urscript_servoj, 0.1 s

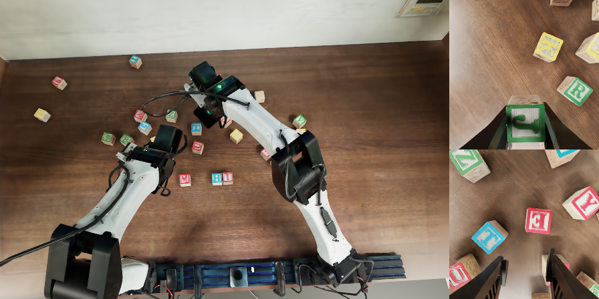R joints 34 139 125 -56 -1 -9, 462 67 77, 26 21 -94, 69 -73 3, 41. L joints -17 86 52 -49 -23 -73, 277 232 87, 21 33 -92, 85 -52 1, 30. Camera 22 31 908, 36 -1 -93, -4 -100 -1
servoj([0.5890, 2.4308, 2.1767, -0.9829, -0.0237, -0.1492]) # right
rq_move(151) # right
servoj([-0.3019, 1.4973, 0.9104, -0.8530, -0.3937, -1.2714]) # left
rq_move(180) # left

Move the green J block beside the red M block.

servoj([0.5708, 2.4590, 2.2119, -0.9499, -0.0306, -0.1001]) # right
rq_move(152) # right
servoj([-0.3213, 1.5001, 0.8637, -0.8360, -0.4138, -1.3201]) # left
rq_move(219) # left
